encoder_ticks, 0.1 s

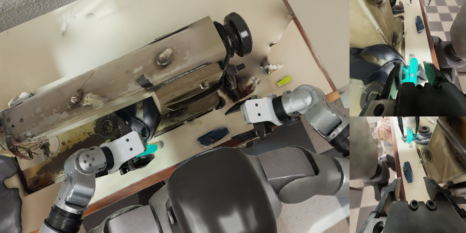R joints 28 -61 -14 -41 27 16 62, 125 -123 53, 10 76 -64, 99 -14 -1, 50. L joints -1 63 -9 -44 -23 33 -59, 150 73 34, -1 -74 -68, -100 1 0, 44. Camera 30 52 912, 18 -7 -98, -36 -93 0
2363,1349,1886,1586,2354,2228,2750,50,2031,2768,1948,1547,1789,2427,1375,44

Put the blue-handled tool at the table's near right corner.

2318,1342,1965,1578,2325,2227,2732,50,2036,2768,1954,1547,1785,2424,1376,45
